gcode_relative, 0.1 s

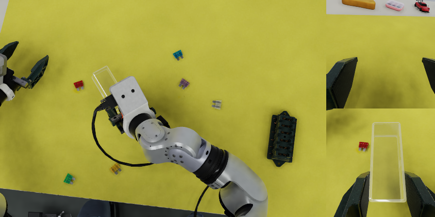R 322 83 54, 58 54 -61, 60 -79 -13, 35. L 403 269 55, 87 -42 -27, -39 -91 17, 73. Camera 106 -26 992, 21 2 -98, 8 -100 0

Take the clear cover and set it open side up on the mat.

T1 G91 G1 X2.7 Y-0.6 Z6.9 A4.2 B0.7 C0.1 S0.0
T2 G91 G1 X-2.5 Y-8.7 Z6.5 A-3.5 B0.1 C-0.8 S71.8
